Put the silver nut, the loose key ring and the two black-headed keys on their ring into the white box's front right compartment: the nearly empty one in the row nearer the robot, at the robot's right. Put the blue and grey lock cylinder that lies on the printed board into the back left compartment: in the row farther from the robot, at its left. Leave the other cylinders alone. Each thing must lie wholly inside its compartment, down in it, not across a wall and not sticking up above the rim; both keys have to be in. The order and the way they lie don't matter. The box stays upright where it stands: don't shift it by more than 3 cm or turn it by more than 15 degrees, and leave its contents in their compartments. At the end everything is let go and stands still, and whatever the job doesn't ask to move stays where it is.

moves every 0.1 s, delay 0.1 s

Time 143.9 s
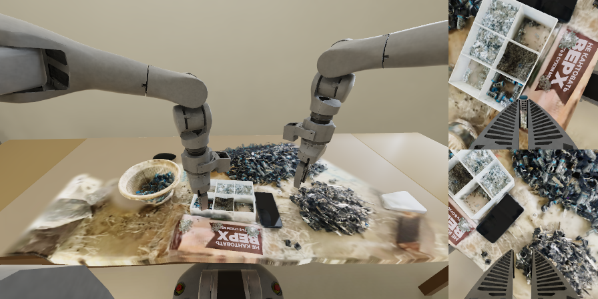C533 R570617371498600499570502572034e608510310 L482628358503600505537503407013e430498319 E500533

L503501561502500500500e540495507
L506496567504501499500
L506503553
L506511539
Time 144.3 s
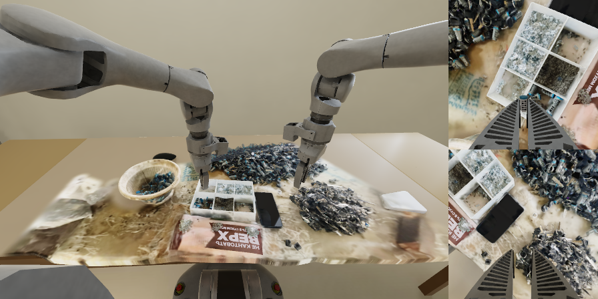C533 R570617371498600499570502572034e608510310 L481628383502600507537506407013e444499322 E500533

L505526519
L505536507501500500500
L503533499
L503525498
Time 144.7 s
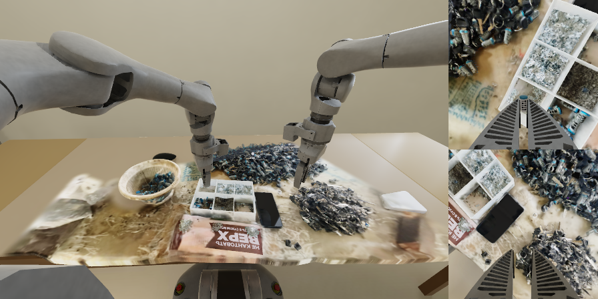C533 R570617371498600499570502572034e608510310 L481638391502600508538507408013e452506324 E500533

L502513500500500499514
L501506500500500499511
L501502501500500500506
L501502500
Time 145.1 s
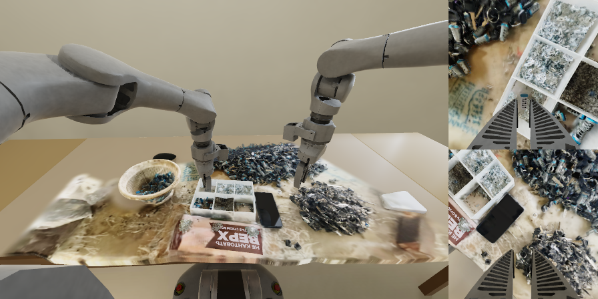C533 R570617371498600499570502572034e608510310 L482642391503600508538507408023e453510325 E500533

L501502499
L501502499
hold
hold
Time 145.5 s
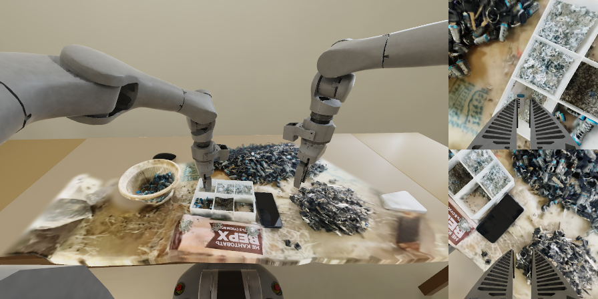C533 R570617371498600499570502572034e608510310 L482642391503600508538507408023e453510325 E500533

hold
hold
hold
hold
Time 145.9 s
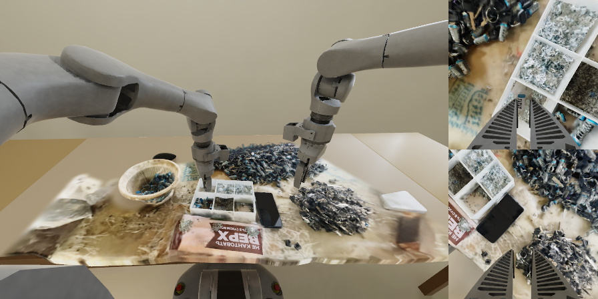C533 R570617371498600499570502572034e608511310 L482642391503600508538507408023e453509324 E500533

R498507507500503500500 L500488500
R496514513500506500500 L500476500
R491528523500511500500 L498457499
R487538532501515500500e468518521 L499446498
R486544534501516500500e462522522 L489452485499494499500
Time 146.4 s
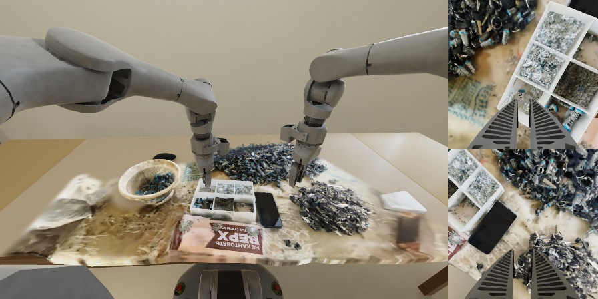C533 R569624378498600500578502562034e602515314 L482632390502600508537506407023e450503323 E500533

R487542538501515500500 L480465471498489499500
R489535526500512500500 L468473458497485500507
R492528514500508500500 L463475450497483500507
R495515506500504500500 L460477447497483500508
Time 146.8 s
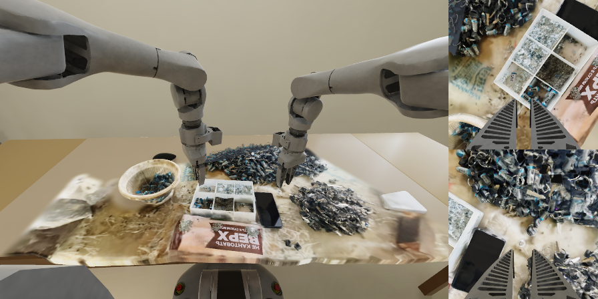C533 R565638391498600502589501546034e587525321 L475618376503600505552502415027e436493319 E500533

R496506501 L460478448497483500505e453478473
R496501499e497493502 L469481463498487500500e472472475
R497501498e498491502 L481480482501491499500
R497497504 L492487493501496499500
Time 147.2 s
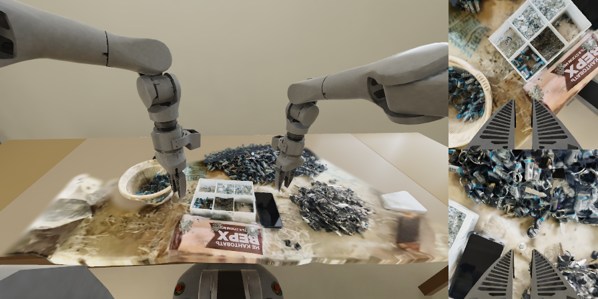C533 R565641391498600502590501543034e584527322 L461612356502600500569498427032e420487311 E500533

R497498501 L498493500e499492495
L501497501e502495498
R501501498 L501497502
L501498501
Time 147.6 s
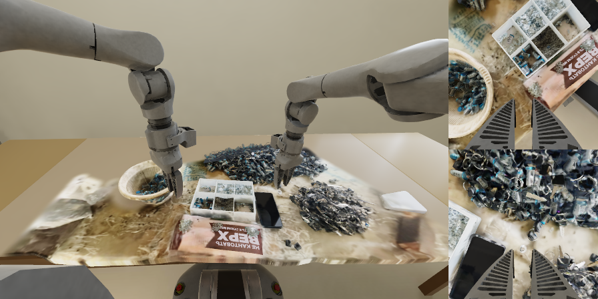C533 R564641392498600502590501544034e584526322 L460610354503600500571498429032e418484309 E500533

L501498501
hold
hold
hold
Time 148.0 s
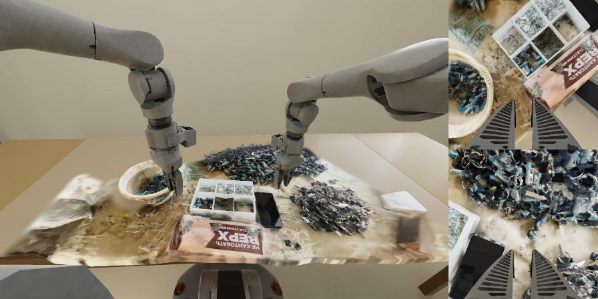C533 R564641392498600502590501544034e584526322 L460610355503600500570498429032e418484308 E500533

hold
R499509500
R499518499499499500500
R501521498
R502519499
